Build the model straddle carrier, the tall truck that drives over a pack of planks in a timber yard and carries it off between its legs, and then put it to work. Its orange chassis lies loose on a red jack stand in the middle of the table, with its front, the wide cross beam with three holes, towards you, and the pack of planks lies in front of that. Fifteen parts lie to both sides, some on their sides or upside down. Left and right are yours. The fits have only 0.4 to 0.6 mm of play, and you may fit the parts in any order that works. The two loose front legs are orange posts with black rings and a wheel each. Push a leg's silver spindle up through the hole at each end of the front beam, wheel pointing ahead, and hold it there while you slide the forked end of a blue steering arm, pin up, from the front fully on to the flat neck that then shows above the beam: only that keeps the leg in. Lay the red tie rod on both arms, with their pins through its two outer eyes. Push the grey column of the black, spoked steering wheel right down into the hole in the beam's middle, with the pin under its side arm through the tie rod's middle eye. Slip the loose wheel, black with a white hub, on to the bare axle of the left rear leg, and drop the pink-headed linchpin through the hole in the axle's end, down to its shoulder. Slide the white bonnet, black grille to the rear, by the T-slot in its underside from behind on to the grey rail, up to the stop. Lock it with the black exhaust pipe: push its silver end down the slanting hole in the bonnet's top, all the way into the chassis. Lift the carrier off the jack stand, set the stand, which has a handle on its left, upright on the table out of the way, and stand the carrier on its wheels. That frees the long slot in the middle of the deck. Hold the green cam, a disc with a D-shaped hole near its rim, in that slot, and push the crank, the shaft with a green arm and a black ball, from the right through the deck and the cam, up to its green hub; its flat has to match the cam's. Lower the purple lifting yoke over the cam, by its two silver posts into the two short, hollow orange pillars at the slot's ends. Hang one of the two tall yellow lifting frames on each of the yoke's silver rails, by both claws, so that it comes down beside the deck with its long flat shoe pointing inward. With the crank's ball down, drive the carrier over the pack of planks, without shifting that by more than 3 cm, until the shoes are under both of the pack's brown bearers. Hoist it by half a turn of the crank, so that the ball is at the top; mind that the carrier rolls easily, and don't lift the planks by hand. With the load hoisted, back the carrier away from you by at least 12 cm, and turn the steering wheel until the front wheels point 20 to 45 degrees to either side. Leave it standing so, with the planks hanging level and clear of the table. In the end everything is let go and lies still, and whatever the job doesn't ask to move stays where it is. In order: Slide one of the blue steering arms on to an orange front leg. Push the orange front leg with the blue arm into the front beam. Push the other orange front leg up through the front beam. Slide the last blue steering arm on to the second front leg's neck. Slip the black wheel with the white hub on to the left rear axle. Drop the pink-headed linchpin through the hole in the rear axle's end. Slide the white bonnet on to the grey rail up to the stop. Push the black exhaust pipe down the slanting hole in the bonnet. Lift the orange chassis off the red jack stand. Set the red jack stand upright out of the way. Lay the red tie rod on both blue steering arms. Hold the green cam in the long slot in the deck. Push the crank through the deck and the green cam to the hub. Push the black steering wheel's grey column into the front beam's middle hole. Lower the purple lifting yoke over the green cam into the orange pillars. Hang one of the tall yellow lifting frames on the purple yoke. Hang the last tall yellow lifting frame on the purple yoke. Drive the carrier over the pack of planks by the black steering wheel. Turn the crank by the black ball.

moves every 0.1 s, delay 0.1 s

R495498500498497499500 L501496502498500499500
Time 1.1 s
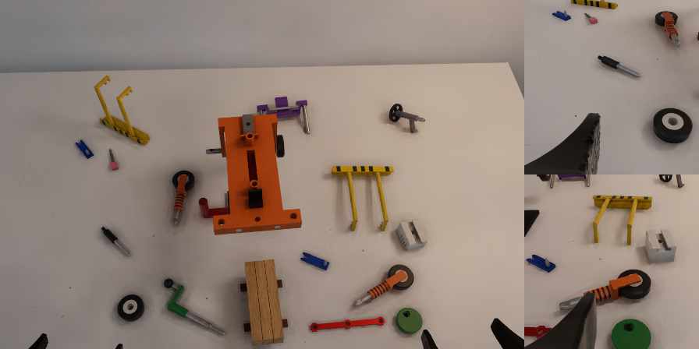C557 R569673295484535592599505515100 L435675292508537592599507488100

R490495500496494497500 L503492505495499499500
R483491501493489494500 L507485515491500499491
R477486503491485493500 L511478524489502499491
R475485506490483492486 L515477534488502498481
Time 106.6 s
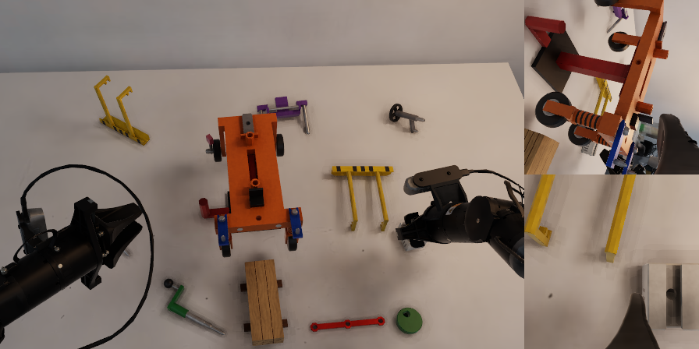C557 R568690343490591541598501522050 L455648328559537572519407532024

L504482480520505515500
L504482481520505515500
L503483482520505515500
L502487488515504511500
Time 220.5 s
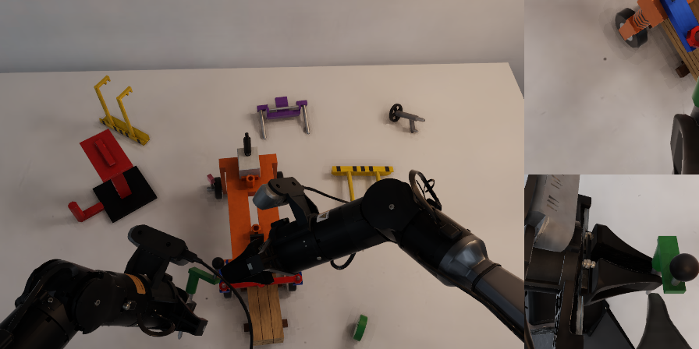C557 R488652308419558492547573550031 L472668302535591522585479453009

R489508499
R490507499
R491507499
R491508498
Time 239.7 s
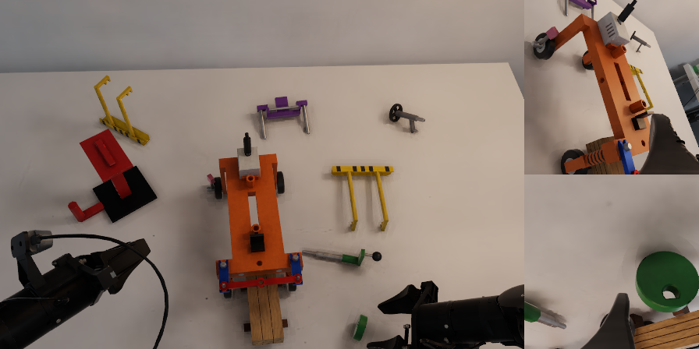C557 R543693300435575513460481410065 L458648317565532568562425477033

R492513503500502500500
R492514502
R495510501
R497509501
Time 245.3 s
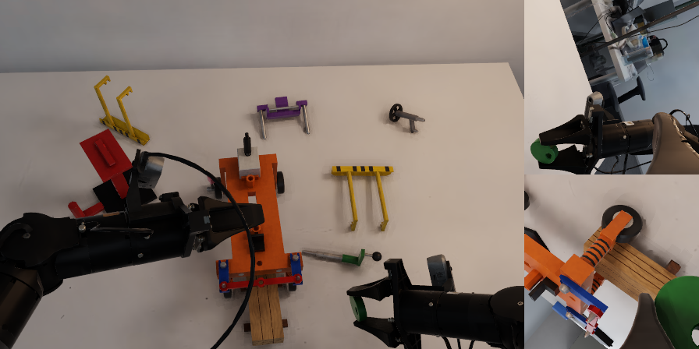C557 R533678305429565528523559423041 L497621314593522529531411467029

R494480505522484495490
R493480505522485495490
R493479506522485495490
R494479506522485495490
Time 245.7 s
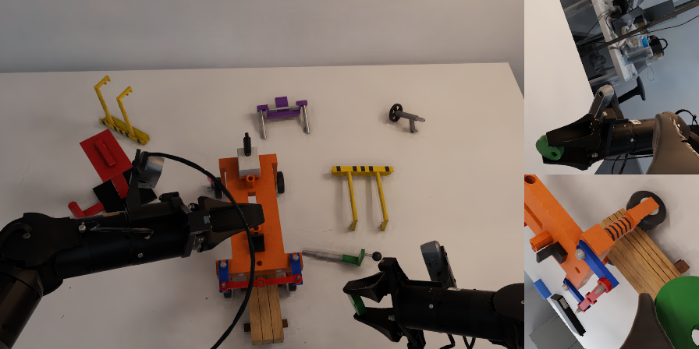C557 R532674306428563530538572442041 L497621314593522529531411467029

R494479507521486496490
R494481505519487496490
R494483504516489497490
R494483504515490498490
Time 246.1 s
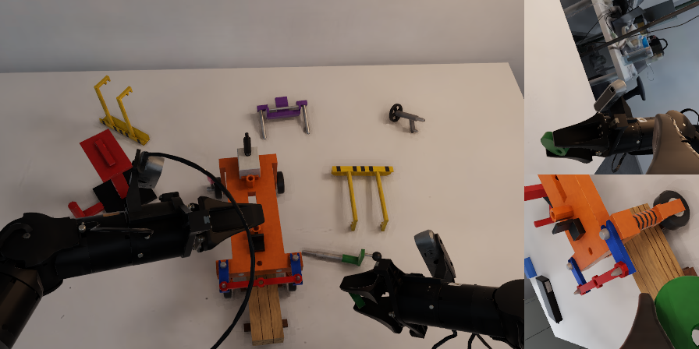C557 R530671307427560532549579462041 L497621314593522529531411467029

R494483504515490498490
R494482504515490498490
R495484504512492498490
R496487503508495499490
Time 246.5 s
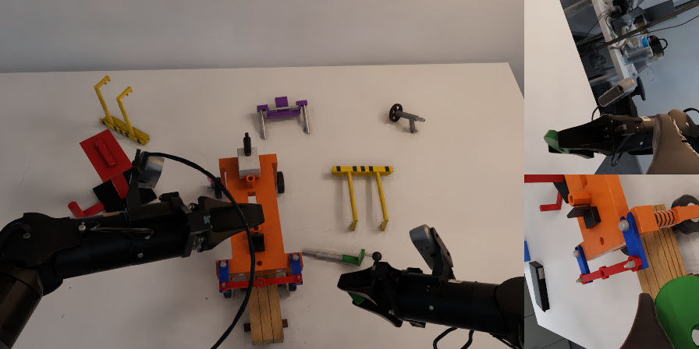C557 R529668308426559532554581478041 L497621314593522529531411467029

R497490502505497500490
R498491502504498500490
R498491502504498500490
R498491502503498501490
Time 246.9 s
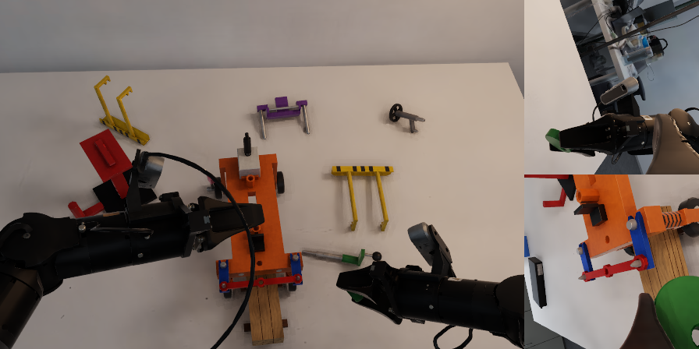C557 R529667309425558533555581481041 L497621314593522529531411467029

R498493501503498501490
R499496500
hold
hold
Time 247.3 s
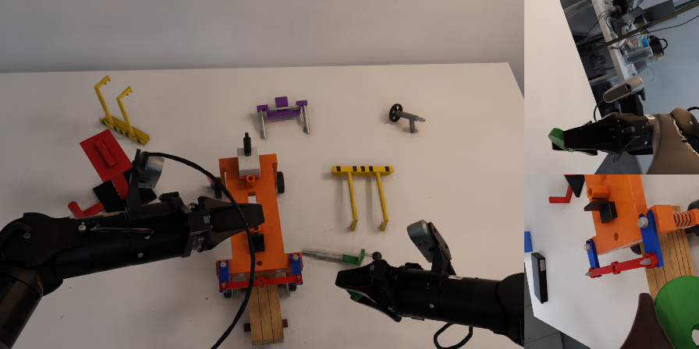C557 R528665308424557532555582485041 L497621314593522529531411467029

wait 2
R498495502506496498490
R497491503512492496490
R495487504517489495490
R494487503519487495490
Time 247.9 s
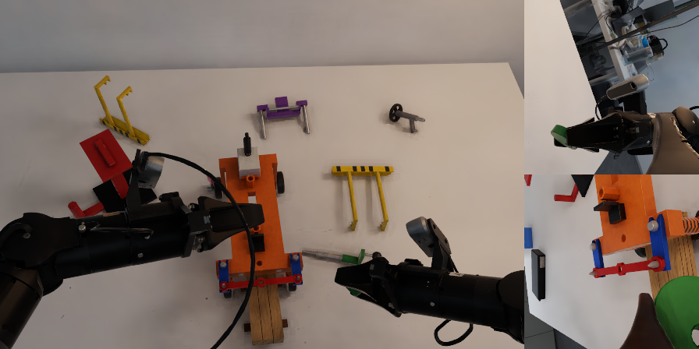C557 R528663310424555533557582494041 L497621314593522529531411467029

R493487502519486495490
R493486502519486495490
R492485502519486495490
R492485502520486495490
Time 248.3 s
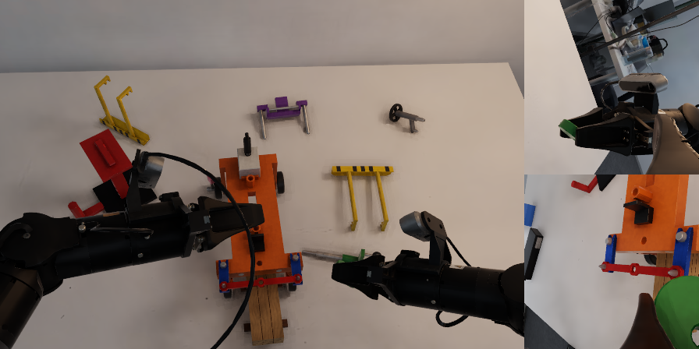C557 R526658311422552534560577520041 L497621314593522529531411467029

R491485503520487495490
R491486503519487495490
R491485503519487495490
R491485502519487496490
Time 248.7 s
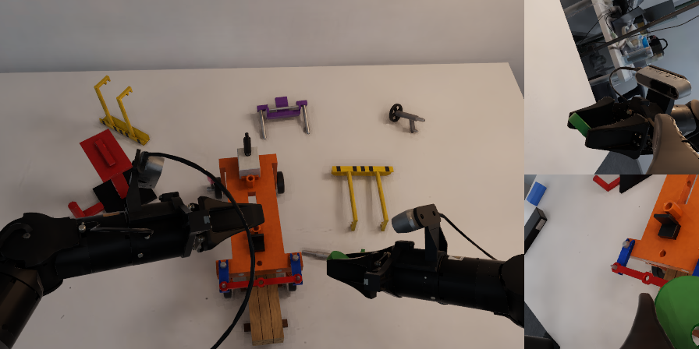C557 R524653312419549533559566546041 L497621314593522529531411467029

R491486502519487496490
R491486503519487496490
R490486503519487496490
R489487503519488496490
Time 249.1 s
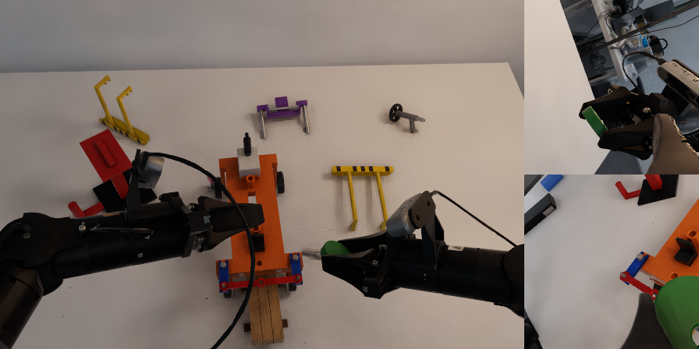C557 R521647313416545532553550568041 L497621314593522529531411467029

R489487503519488496490
R489486504519488496490
R489485504519489496490
R489485503519489496490
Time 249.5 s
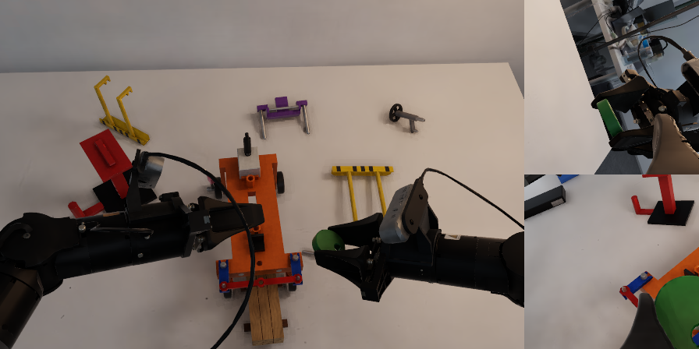C557 R518641314414541531544530585041 L497621314593522529531411467029

R488485503519489497490
R488485503519489497490
R487485503519489497490
R487484503519490497490
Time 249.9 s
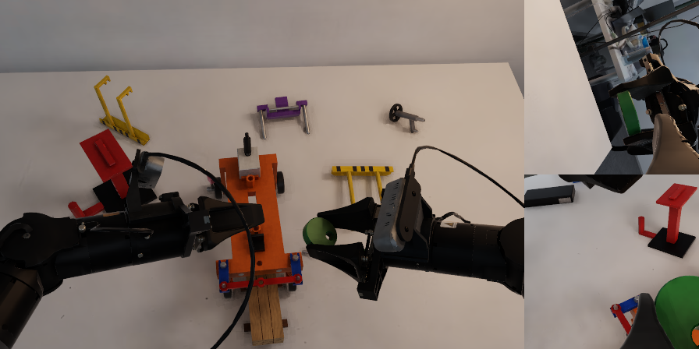C557 R514634314412537529534507594041 L497621314593522529531411467029

R487485503518491497490
R489487503516492498490
R490491504513494498490
R493497504507496499490
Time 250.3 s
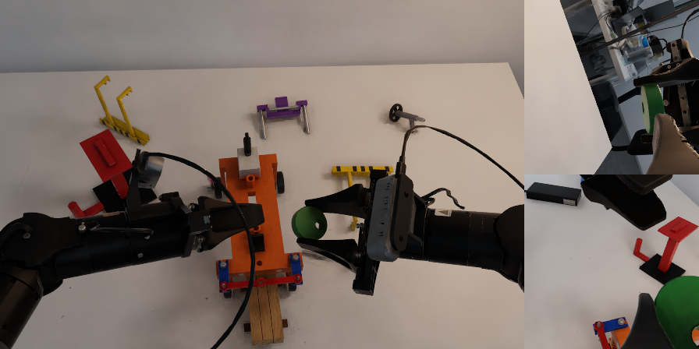C557 R511628315410533527523485596041 L497621314593522529531411467029

R494498503505497499490
R495498503505498499490
R494497503505497499490
R494497504506498499490
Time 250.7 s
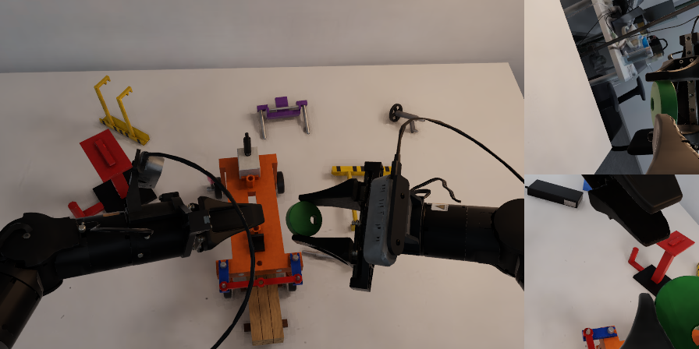C557 R509626315409531526519476595041 L497621314593522529531411467029

R494497504506498499490
R494498504505498500490
R496500505
R498502505
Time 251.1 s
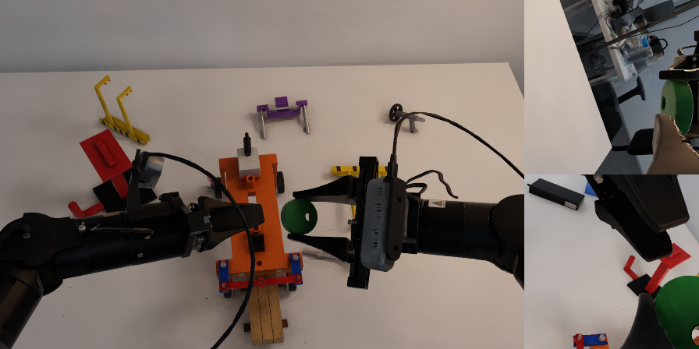C557 R508623315408530525515468594041 L497621314593522529531411467029

R499504505
R499504505
R499504504
R499504504
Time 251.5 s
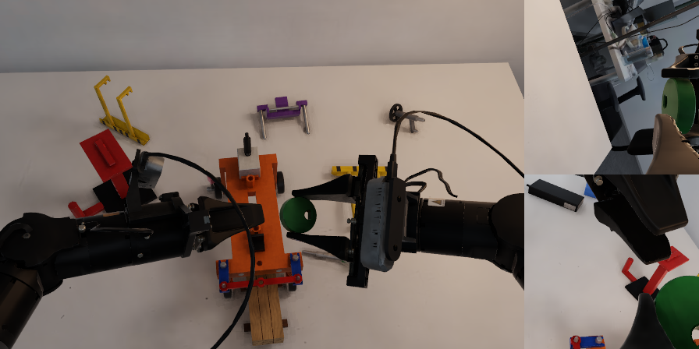C557 R507623315408529525515467593041 L497621314593522529531411467029

R499504504
R499503503
R500501502
hold
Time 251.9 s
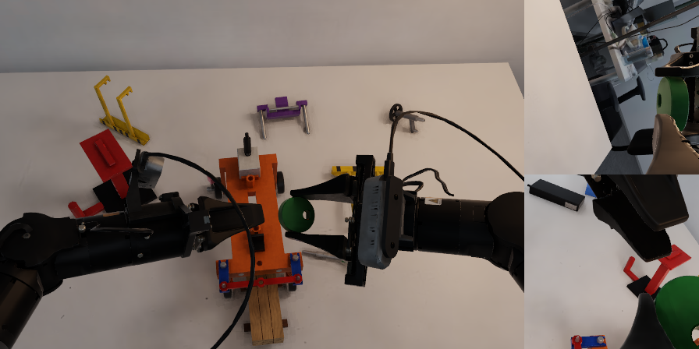C557 R507624315408530524515468594041 L497621314593522529531411467029

hold
L503501500502497499500
L506501499503493498500
L508502500504490497500
L508503501504488496500
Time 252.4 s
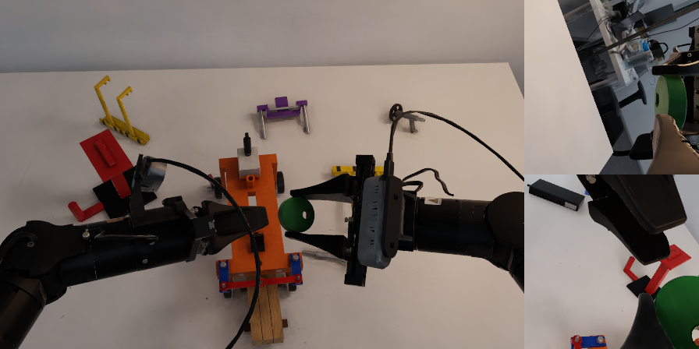C557 R507624316408530525515468594041 L498621313592520533532412466029

L509504502505489496500
L509504503504489496500
L509504505503493497500
L508503505501496499500
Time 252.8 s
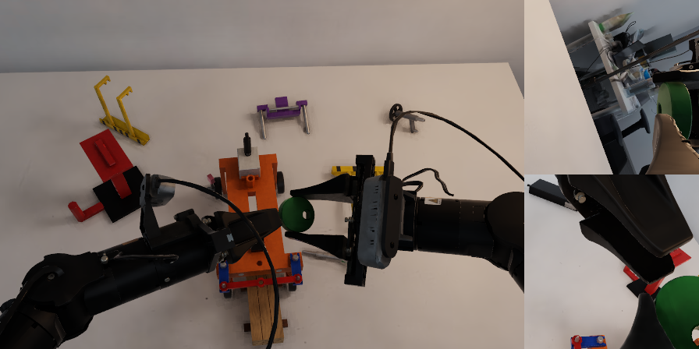C557 R507624316408530525515468594041 L502621314588515545533412465029

L508503505
L509505505
L508505506
L508506507
